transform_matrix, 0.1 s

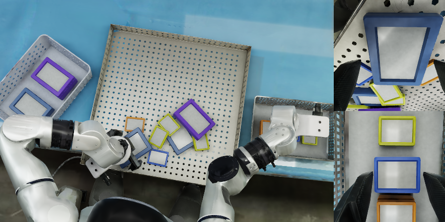R 341 -321 45, 9 -41 -91, -99 -16 -3, 57. L 186 85 32, 17 -14 -97, 67 75 1, 82. Camera 135 -35 966, 19 5 -98, 25 -97 0
right matrix: 0.134 -0.987 0.090 0.341 -0.898 -0.159 -0.410 -0.321 0.419 -0.026 -0.908 0.045; gripper: 0.057
left matrix: -0.726 0.667 0.170 0.186 0.651 0.745 -0.145 0.085 -0.223 0.006 -0.975 0.032; gripper: 0.082

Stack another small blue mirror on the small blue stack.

right matrix: 0.126 -0.988 0.092 0.341 -0.897 -0.153 -0.415 -0.323 0.424 -0.030 -0.905 0.035; gripper: 0.038
left matrix: -0.722 0.667 0.185 0.191 0.651 0.745 -0.146 0.085 -0.235 0.015 -0.972 0.021; gripper: 0.083
